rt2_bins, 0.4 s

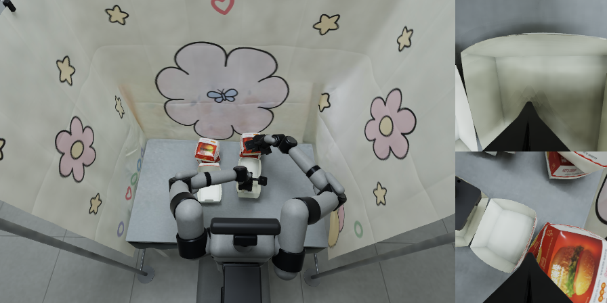R 504 -80 186, 4 47 -88, 92 32 21, 0. L 360 -57 34, -10 -18 -98, -99 12 8, 0. Camera -169 44 1326, 51 1 -86, 2 -100 0

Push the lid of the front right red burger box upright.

0 129 127 128 128 128 128 255 125 127 120 124 109 132 255
